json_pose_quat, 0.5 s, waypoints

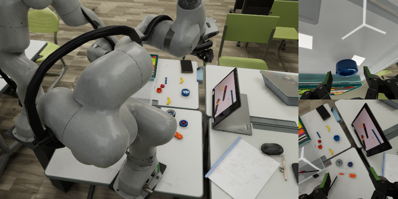R 345 -363 393, 47 1 -88, 0 -100 -1, 87. L 402 157 30, 35 39 -85, -75 67 0, 75. Camera -476 -591 962, 64 34 -69, 48 -88 0
{"right": {"position": [0.345, -0.363, 0.393], "rotation": [0.005, -0.970, 0.003, -0.242], "gripper": 0.087}, "left": {"position": [0.402, 0.157, 0.030], "rotation": [0.251, -0.394, 0.877, 0.111], "gripper": 0.075}}

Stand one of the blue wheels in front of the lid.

{"left": {"position": [0.404, 0.157, 0.024], "rotation": [0.274, -0.382, 0.874, 0.121], "gripper": 0.062}}
